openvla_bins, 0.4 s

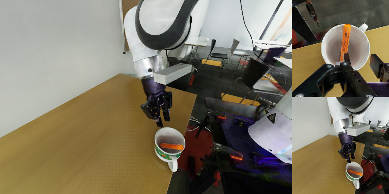R 63 86 397, 27 93 24, -71 36 -60, 35. Camera 480, 3 -81 -59

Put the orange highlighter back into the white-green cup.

128 129 129 127 128 128 106
